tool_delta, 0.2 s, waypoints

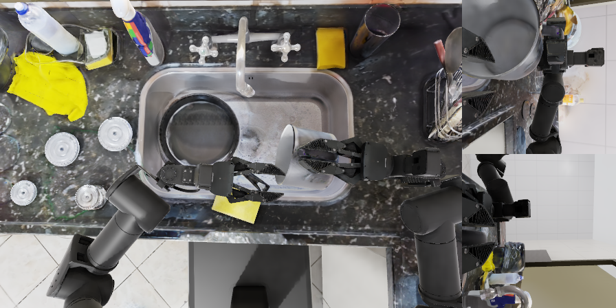R 115 640 84, -98 -17 11, 11 0 99, 21. L 67 729 23, 98 17 -9, -9 1 -100, 40. Camera 1017, -6 99 13, 100 6 0

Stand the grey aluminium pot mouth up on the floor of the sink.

R500500500500498500479 L500500509499499498501
